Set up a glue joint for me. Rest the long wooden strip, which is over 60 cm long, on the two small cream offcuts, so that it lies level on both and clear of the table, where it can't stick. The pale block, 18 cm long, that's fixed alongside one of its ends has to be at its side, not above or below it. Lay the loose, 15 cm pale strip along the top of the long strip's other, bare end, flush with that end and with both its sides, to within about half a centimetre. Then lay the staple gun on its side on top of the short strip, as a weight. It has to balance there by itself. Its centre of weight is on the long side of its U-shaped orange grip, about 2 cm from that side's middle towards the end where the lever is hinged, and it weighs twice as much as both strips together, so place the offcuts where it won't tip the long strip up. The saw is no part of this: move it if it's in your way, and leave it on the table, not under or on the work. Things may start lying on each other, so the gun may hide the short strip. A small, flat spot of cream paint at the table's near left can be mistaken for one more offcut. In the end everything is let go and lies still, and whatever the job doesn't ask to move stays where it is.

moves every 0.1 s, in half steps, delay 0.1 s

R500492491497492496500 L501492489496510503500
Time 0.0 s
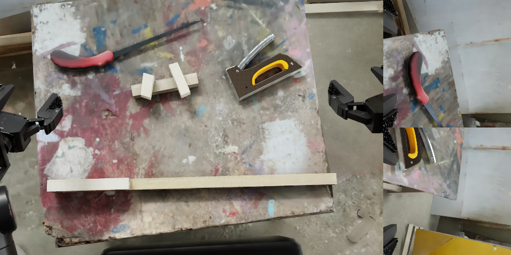C579 R584729327474559577595500532082e586687197 L420728319518557580598499478083e430687189

R497484483494484495500 L503484481495520506500
R497470470492472489500 L502470465491534513500
R493462461489462486500e597460499 L506466452486546515500e394454485
R496452451485454481500e615442506 L500456442484554519500e375436491
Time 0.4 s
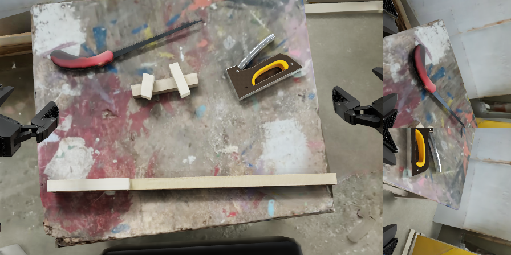C579 R583722320463566565585496553082e599680198 L421722312534565568588504453083e416680188

R496448442484446479500 L502452434482560522500
R495444439484444479500 L503448432481564524500
R495444439482444478500 L504448435482564522500
R496442442482444478500 L501450436482564522500
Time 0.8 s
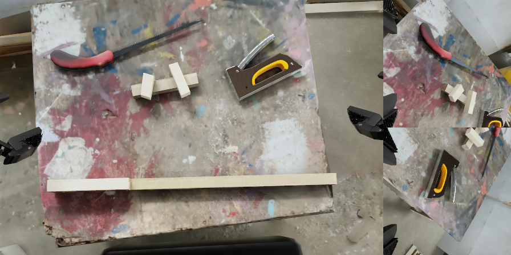C579 R582712309453578541561494579082e617667201 L422712299547577543561507421083e397667189

R496444442484444479500 L502452434482564522500
R497452452487452482500 L499456444486556520500
R496458458487460485500 L498460450487548518500
R496470471492472489500 L498472463489534513500
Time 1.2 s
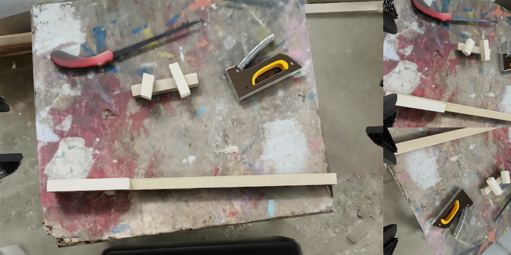C579 R581702298454587515529499596082e629652207 L423703287547587513523502403083e385652194

R498480481495480493500 L498478477494524508500
R497492487497490496500 L501490489496512503500
hold
hold
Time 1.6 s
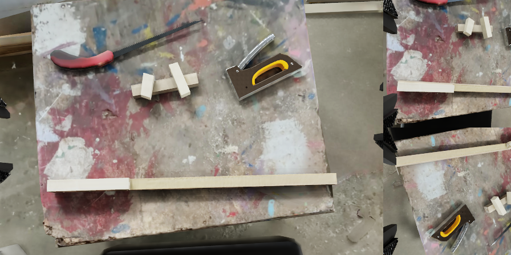C579 R581699296456589509520500598082e632647210 L423700284546589506513500401083e382646196

hold
hold
R478510509501508503466 L512520490500502504470
R454520520503514504466 L524538483499504506470
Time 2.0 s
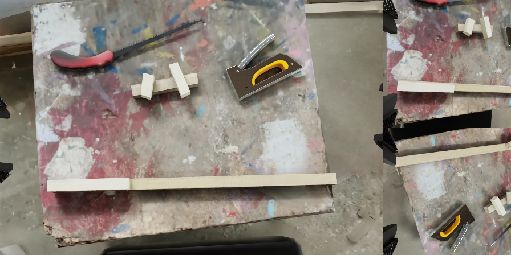C579 R580700297456589511523499597079e631649211 L423701284544589506513501401080e382647196

R418534526504522506470 L544566466498506508473
R396540533504528509483 L554584460498506508486
R381544532505528512500 L565594450496508509500
R381542537508530511500 L565596450497508510500
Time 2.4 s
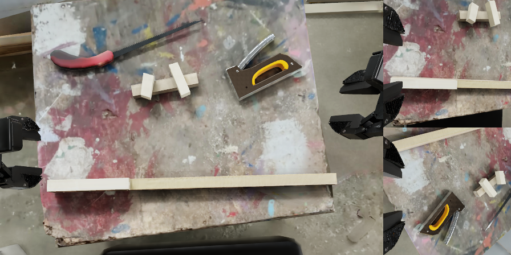C579 R563708304455586524543497590049e621661217 L432717277538592504509501400053e384650194

R379544536506530510500 L566590453497510510500
R377544535506530510500 L563586455496510509500
R379544536506530510500 L549566469499506506500
R381546532505530512500 L538548477500504504500
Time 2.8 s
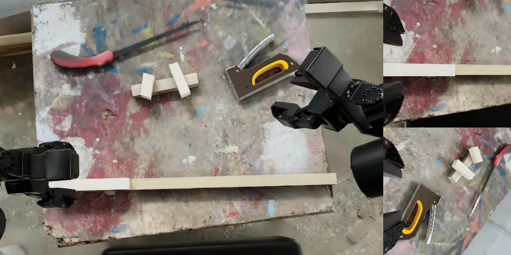C579 R537718314458580542566495575049e596679222 L444735269532595501503500400053e387656195

R385548534505530512500 L520522487
R386550532504530511500 L509506496
R384552531504532511500
R384552531504532509500
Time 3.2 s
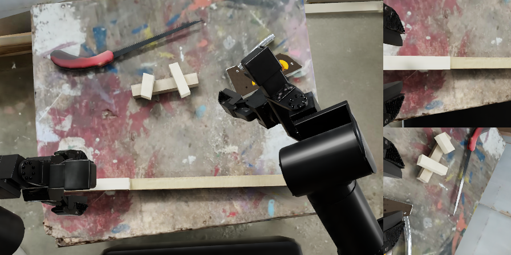C579 R517726322464575555581496559049e574688221 L446737267531595500502500400053e389658195

R386556528502530510500
R395552530504530509500
R426538537506528505500
R434534525502522505500
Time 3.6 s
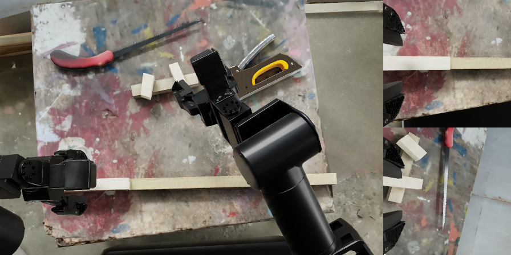C579 R497735328471571564591500541049e560688222 L446737267531595501502500400053e389658195

R468522511500508500500
R493506505
hold
hold
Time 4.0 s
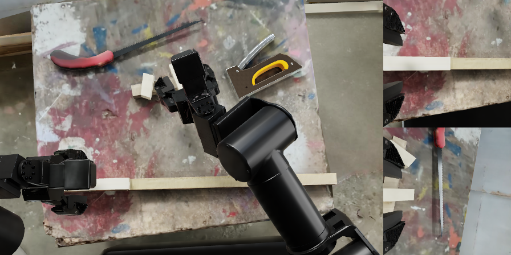C579 R493737329473571565593500538049e559687225 L446737268531595501502500400053e389658194

hold
R499518502 L500518500
R499536502 L500536500
R500546496498502499500 L502546496
R500546496e523498512 L502544496
R496536494e531496518 L501532498
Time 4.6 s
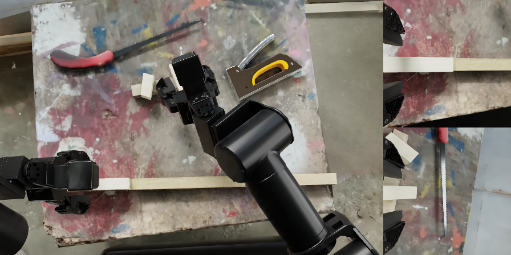C579 R492746329474571565593501537049e561687226 L446745268531595501502500400053e390661194

R505522503 L501520498
R497508501502498501460 L500510500498500499460
R496504498500498500460 L501508498498500499460
R501502498500500500460e522494518 L501504498500500500460
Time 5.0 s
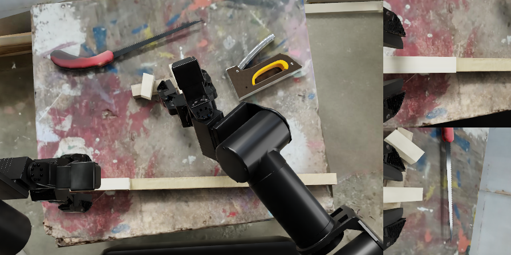C579 R492748329473571565593501537021e564687228 L445747268531595501503500400026e391662194

R501500498500500500478e527492522 L502502496500500500474
R504478502501500498479 L501502498500500500476
R497456501500500500479 L501502498500500500476
R496444503501500503479 L501502498500502500476
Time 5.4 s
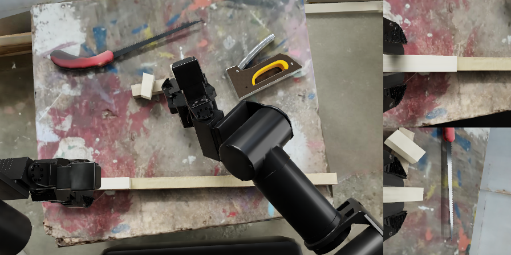C579 R493743329474571565593500537021e567686231 L446747268531595501503500400025e391662194

R500448504e523488525
R500468504e523490525
R504486506
hold
